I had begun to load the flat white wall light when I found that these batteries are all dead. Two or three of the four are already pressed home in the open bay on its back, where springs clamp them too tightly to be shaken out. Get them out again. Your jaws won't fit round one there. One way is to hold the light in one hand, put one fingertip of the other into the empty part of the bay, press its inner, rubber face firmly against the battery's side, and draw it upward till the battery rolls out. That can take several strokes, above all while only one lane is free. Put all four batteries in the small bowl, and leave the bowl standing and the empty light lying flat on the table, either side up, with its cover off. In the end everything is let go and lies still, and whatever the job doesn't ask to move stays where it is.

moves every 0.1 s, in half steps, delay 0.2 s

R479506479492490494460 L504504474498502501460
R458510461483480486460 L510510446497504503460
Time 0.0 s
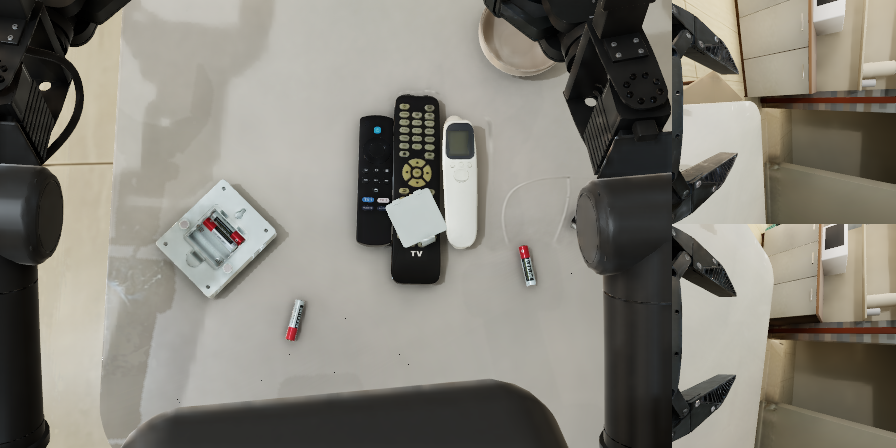C580 R550677365483530594598499518108e566667220 L442672366514526596599498486108e430668221

R451508457483478485460e559486509 L512516431497506503460e457492436
R454504460485478486472e559484515 L513518427497506503460e446486433
R465502469488482489487 L510514438495506506460
R463500470489484491495 L514514439495506504460
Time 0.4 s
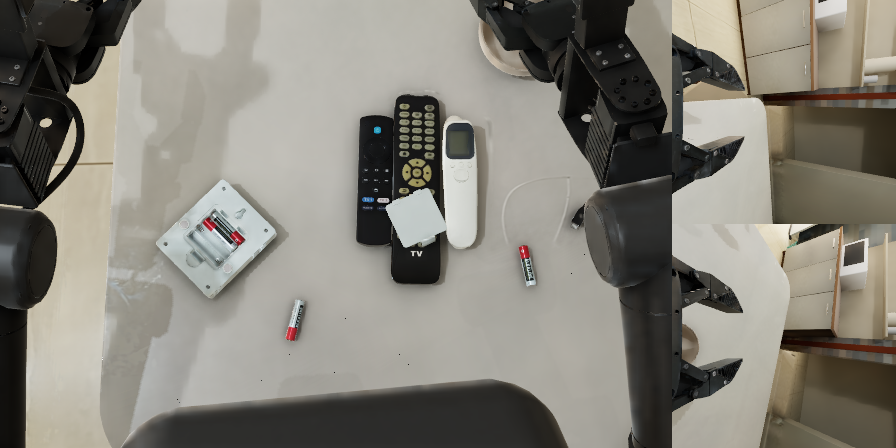C580 R542680357474542587595494531067e572666221 L444674356516527595599499483066e426668212

R458504465486482488500 L514512433497506503460
R461500470488482489500e530486528 L512514438496504501465e466478444
R462500472488482489500e529484533 L510514438497504503478e460474446
R465504467486480488500 L512514431497506505493
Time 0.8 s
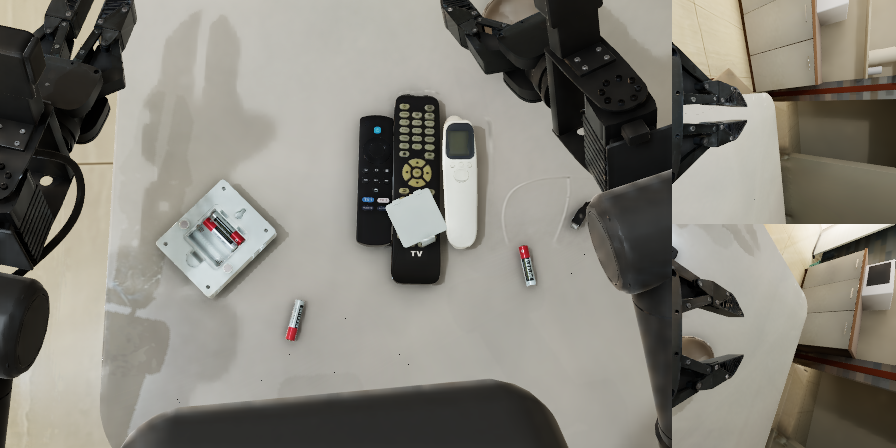C580 R534682350467554578590491544059e578664225 L447676343519530593598501480014e421665200

R463500470489482491500 L514516437494506502500
R464500472490484488500 L512516438494506502500
R458504465486480488500 L510512432497506503500
R461500470488482489500 L509514436497504503500
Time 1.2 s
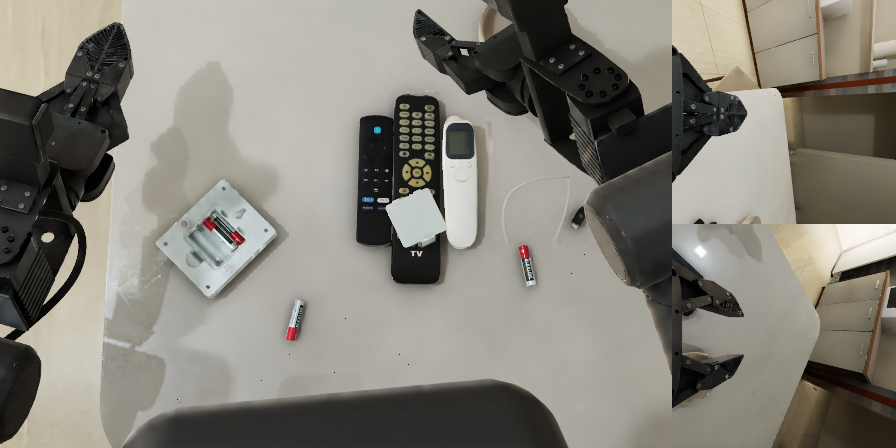C580 R527684343463564567583490555059e582661232 L449679330522533592597502476000e416659189

R461500470488488489500 L508514439497504503500
R449506457484492488500 L509514436495506504500
R446500460486494490500 L509516436495506504500
R457504457482498483500e519444595 L510512438497504503500
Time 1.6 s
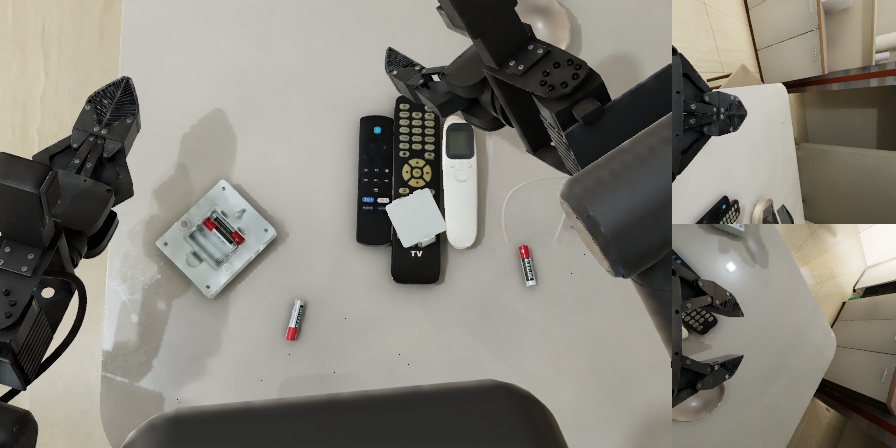C580 R518686335461573556575491565059e582659241 L451681318525535590596503472000e413653178

R452506446477498480500e503444602 L512514438497504503500
R442506436474498479500e476454598 L511514436495504504500
R460500454480500483500e482458577 L508510460
R457502451479500481500e480456576 L508508460496504501500
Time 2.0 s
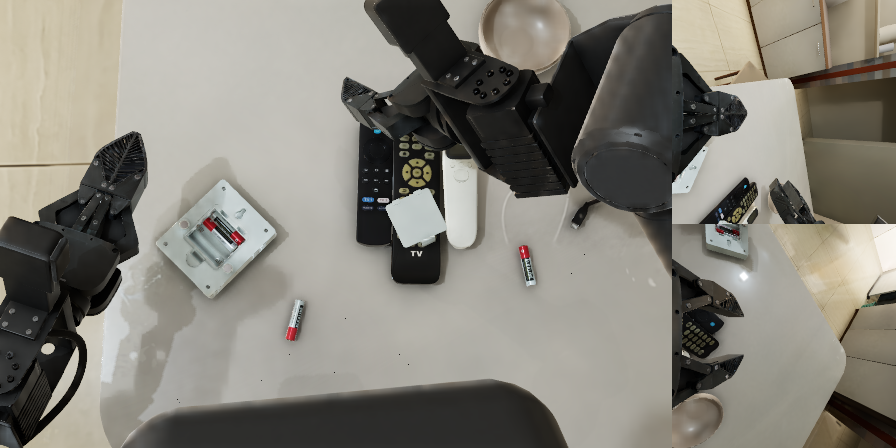C580 R509688328464580548573492567059e583653252 L453683305527537589595505469000e411644168

R453506452479500481500e477454574 L509508449499506503500
R449514451479498481500 L509516436497506503500
R469508476490496488500 L506512458
R467508475491496490500e485466540 L506514458496502501500
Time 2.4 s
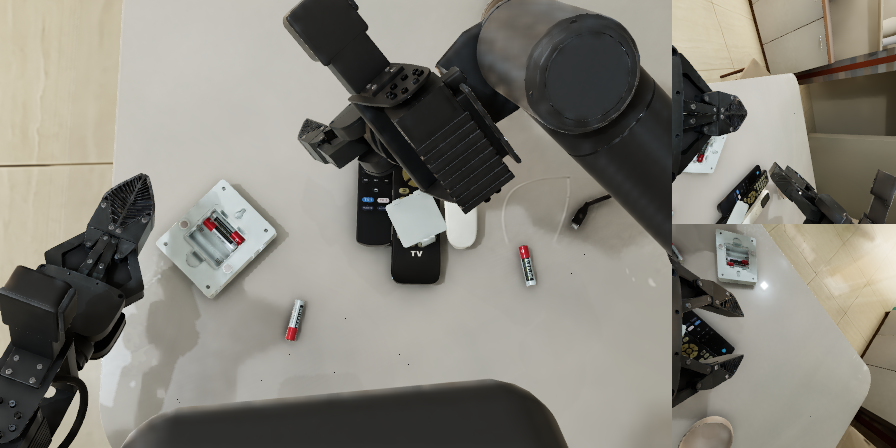C580 R499689317474590536573495568059e580646265 L455684296529539587594506466000e410636162

R459510463486500488500e476458550 L511510448497504503500
R455510457484498484500 L513518435495506504500
R471506475491498490500 L508510458
R469508474491498490500 L507518462494502502500
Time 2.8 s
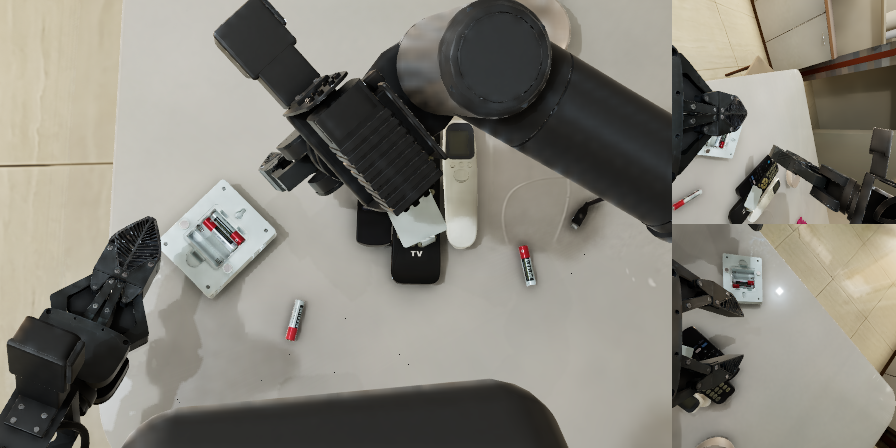C580 R491692309480595525572496569059e574639273 L457686286531541586593507463000e409628157

R461510462486500488500e458458540 L512522458495504504500
R451510457485498486500e447454544 L514528452495506504500
R476504482493498490500 L507518470
R481508487493498492500 L507522489496502501500
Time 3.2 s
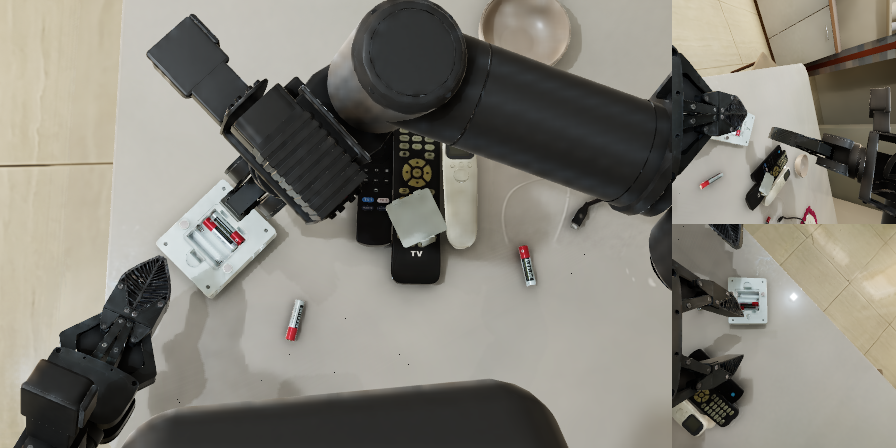C580 R483694301487598515571499570059e566635279 L459690278532544584592508461000e408622155

R479514481489500491500 L509526501498504501500
R474514477489498491500e462460525 L509528503
R481512485493500492500e471450528 L508522504499502503500
R494506502500500492500 L505514503
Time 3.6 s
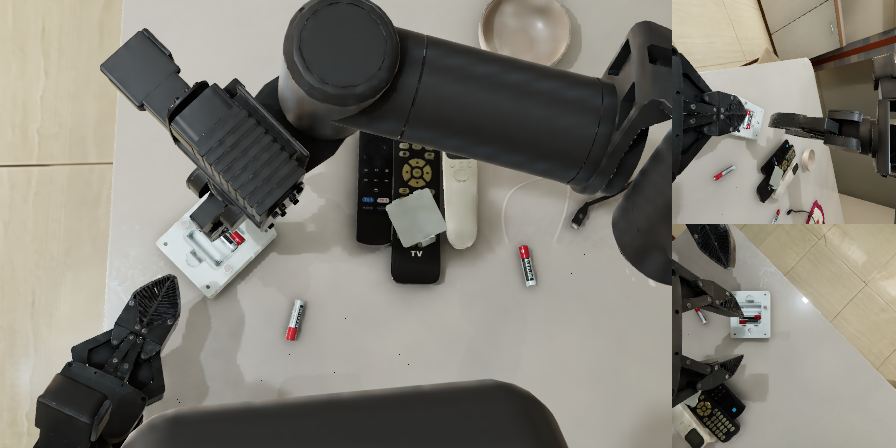C580 R478696296493600506571500571059e558631283 L461695275534546582591508458000e408622155

R498510501496498495500 L504510505
R497512499e487470512 L502512506500502500500
R497514499497500497500e488464516 L502512508
R504512505500500494500 L502510508
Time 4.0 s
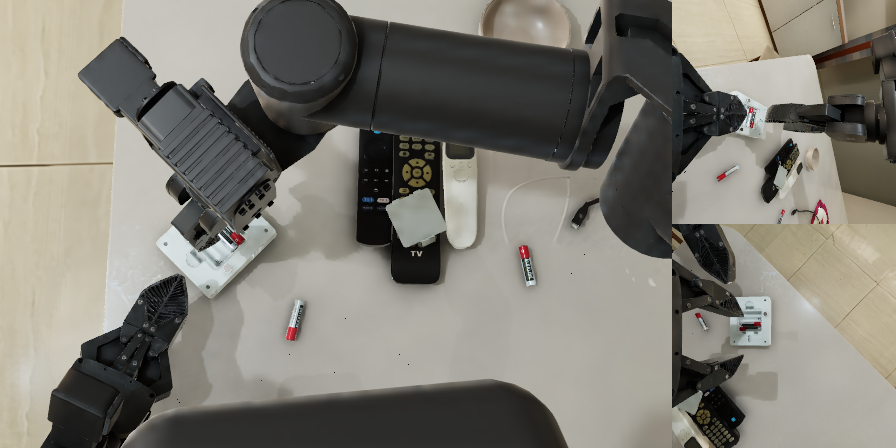C580 R475698294497600502570501571059e553625286 L462698276534547582590508457000e408625156

R501514502498500494500 L504510507
R499512498e486474509 L504510505498502501500
R500506500e492474509 L503506503
R505500509
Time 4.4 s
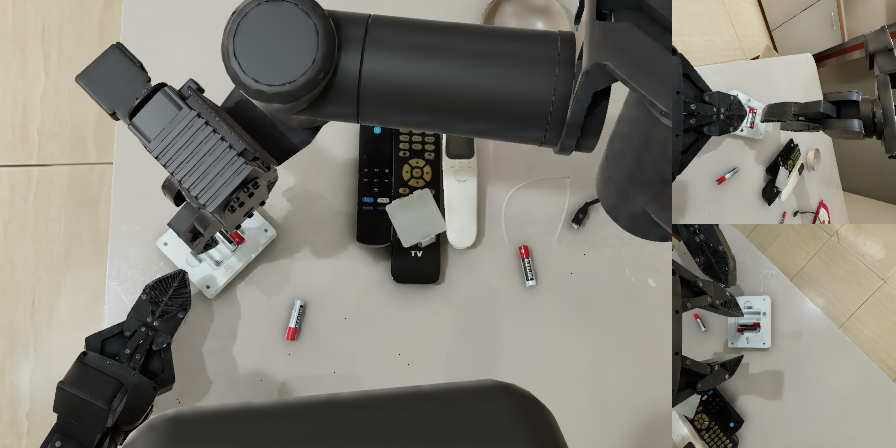C580 R475701293499600500571501571059e551621288 L462700277535547581590509457000e408628157

hold
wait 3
R498506501498500501500 L507510508
R497512499 L515518514
R497518499 L512522513
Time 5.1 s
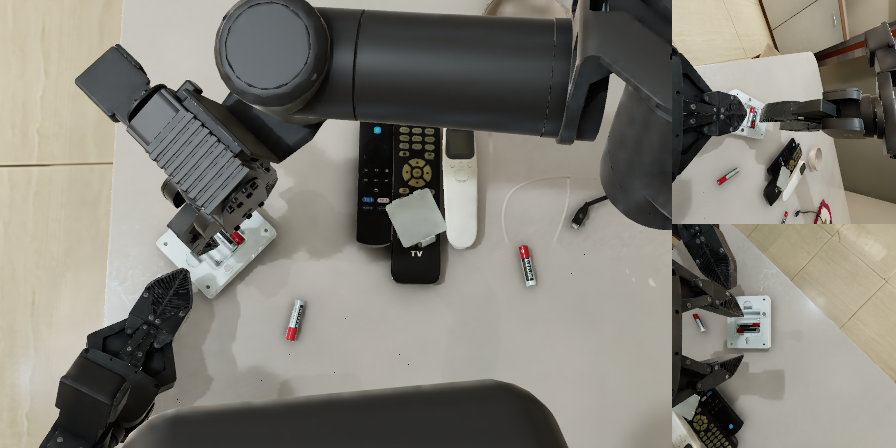C580 R475702294499600500570500571059e550618289 L463701278535547581589508456000e408629158

R496520495e492498500 L507524508
R496520493e494496502 L501520504
R498516501500500500500 L499512503
R498514501 L498508501
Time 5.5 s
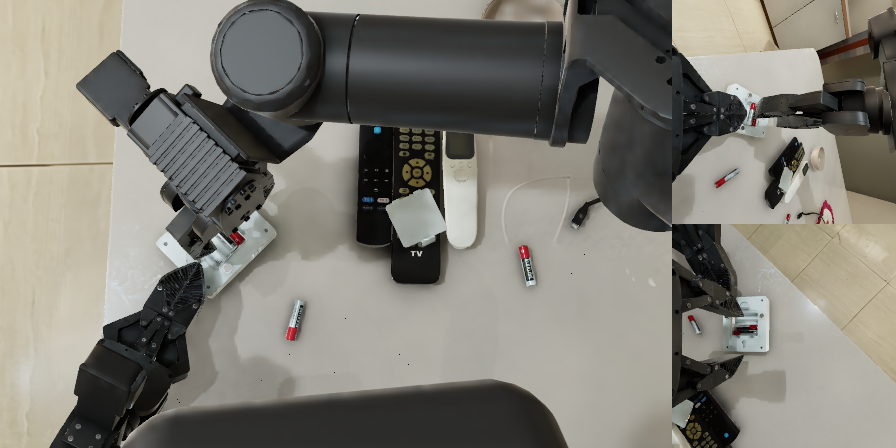C580 R474705293499600499570501571059e549619289 L465705280536547581589508456000e409633160

R499514498 L497510499
R498514494 L497510497
R499514496 L497510497
R499508498 L496516493
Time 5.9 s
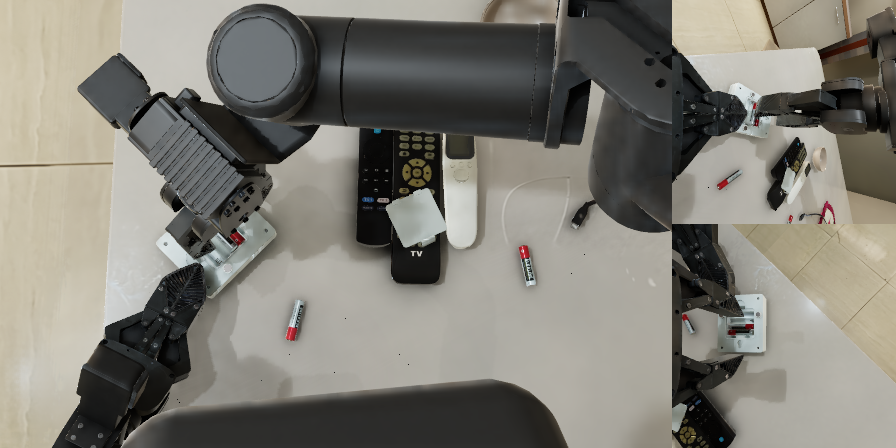C580 R473707293499600500570501571059e548619288 L465707280536547581589508456000e410634161

R501504497 L494520489
R501502497 L494520489
R501502497 L494520489
R501502497 L495518491
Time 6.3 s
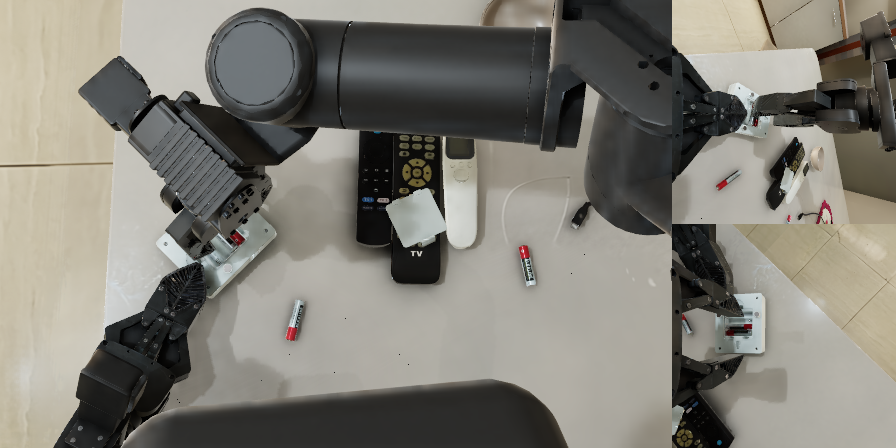C580 R473708293499600499571501571059e547619288 L465707280536545582589508456000e410634161

L495518491
L495518491
L495518491
L494518489
L494518489
L495518491
L495518491
L494518489
L494518489
L495518491
L495518491
R500508500 L494518489
R501514497 L494518489
R501516497 L495518491
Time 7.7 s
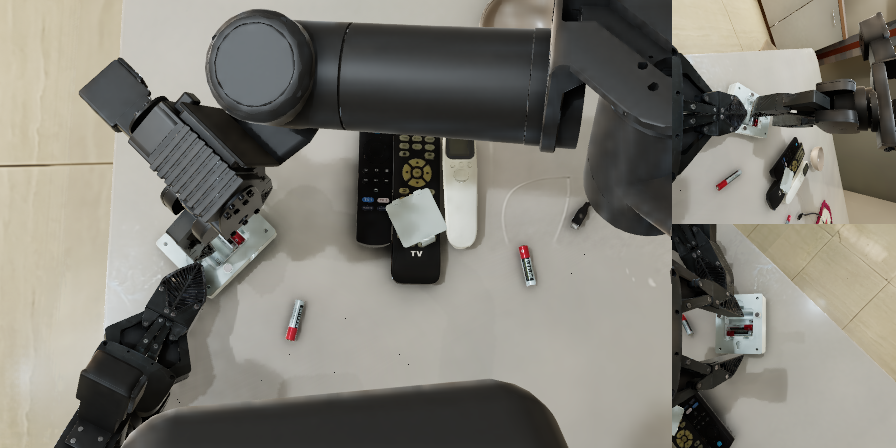C580 R473709293499600499570501571059e547620288 L465707280536545582589508456000e410634161

R500516500 L495518491
R500510500 L494518489
R499508498 L494518489
R497510499 L495518491
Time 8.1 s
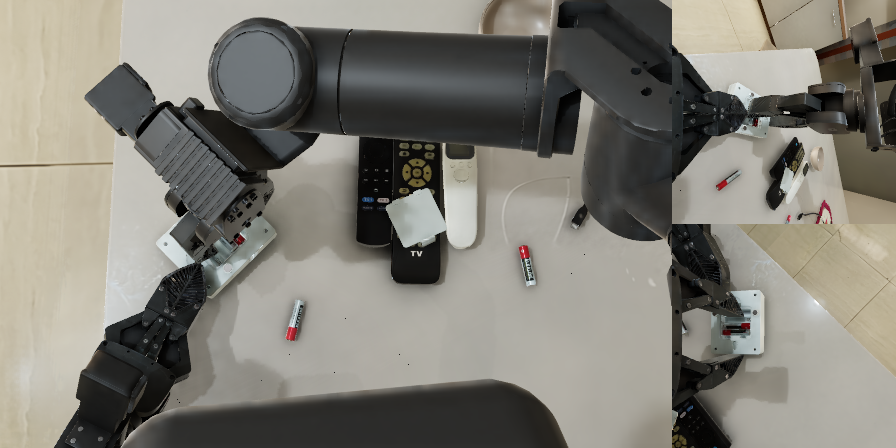C580 R474712293499600499571501571059e547621288 L465707280536545582589508456000e410634161

R499510498e500518492 L495518491
R499510498e500518492 L494518489
R497508499 L494518489
R499506498 L495518491
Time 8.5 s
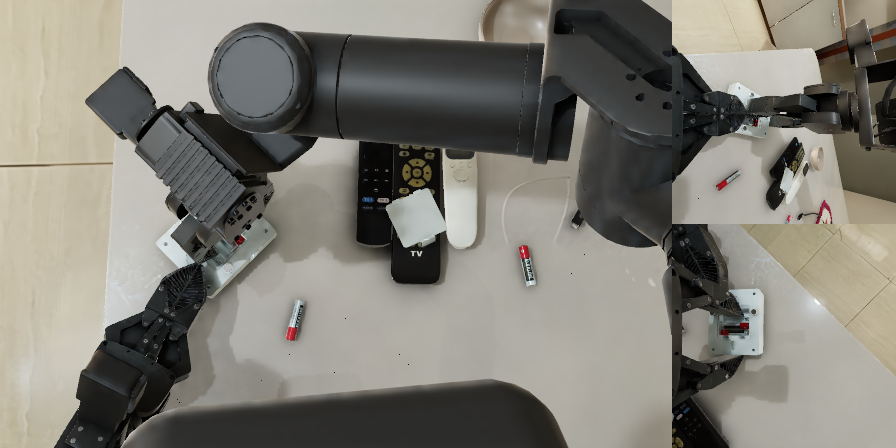C580 R473713293499600500570501571059e547623287 L465707280536545582589508456000e410634161

R501506497 L495518491
R501506497 L494518489
R501506497 L494518489
R501506497 L494518489
R501506497 L494518489
R501506497 L495518491
R501506497 L495518491
R501506497 L494518489
R501506497 L494518489
R501506497 L495518491
R501506497 L494518489
R501506497498500501476 L494518489
R501506497498500501476 L495518491
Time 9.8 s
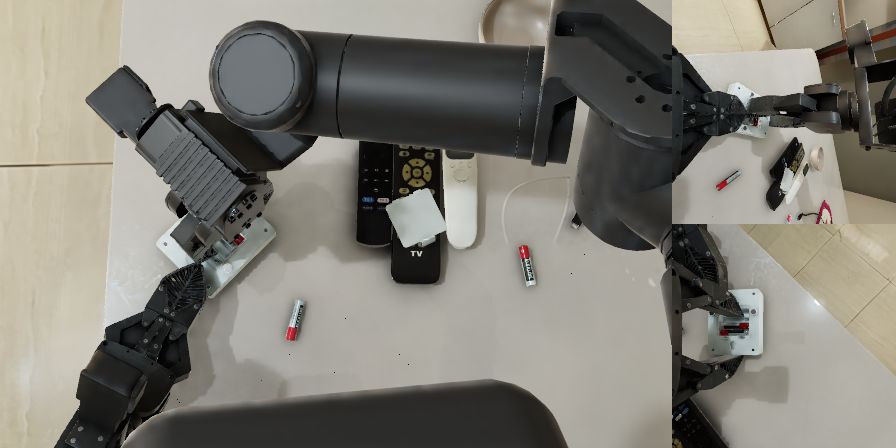C580 R473713293498600499570502571059e547623287 L465707280536545582589508456000e410634161

R504508501500502500481 L494518489
R506506500501500497487 L494518489
R506504500499500498487 L494518489
R506506498499500498487 L494518489
